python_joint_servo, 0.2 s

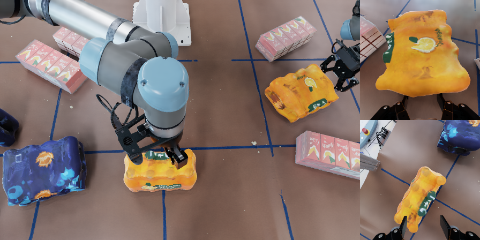R joints 46 -19 56 -91 118 116, 665 2 202, 4 2 -100, -88 -48 -4, 76. L joints -54 -78 -79 -172 -131 7, 372 637 43, 12 -35 -93, -95 -32 0, 71. Camera 852 -4 791, -42 7 -90, 6 100 5
right.servo_j([0.797, -0.336, 0.985, -1.585, 2.059, 2.026])
right.gripper.move(0.076)
left.servo_j([-0.939, -1.357, -1.376, -3.004, -2.283, 0.123])
left.gripper.move(0.071)

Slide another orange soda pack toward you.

right.servo_j([0.742, -0.375, 1.094, -1.578, 1.990, 1.452])
right.gripper.move(0.047)
left.servo_j([-0.865, -1.421, -1.473, -2.878, -2.220, 0.075])
